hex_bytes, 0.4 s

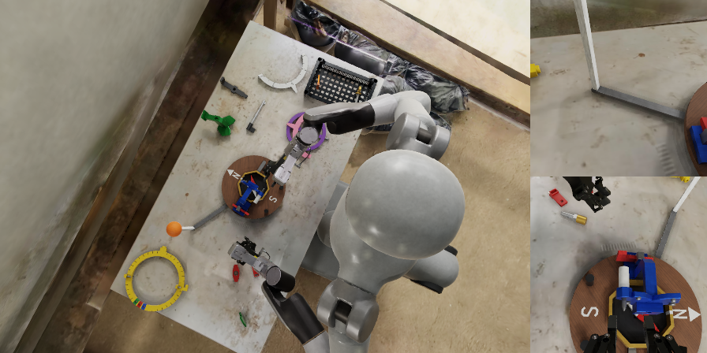R 17 1251 154, -49 70 -53, -83 -17 54, 26. L -101 1355 -79, -59 72 37, 53 0 84, 15. Camera 1434, 0 99 13, 100 0 0

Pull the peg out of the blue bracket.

8847C8A4694A7E694B7BB7FC802802800800800C79
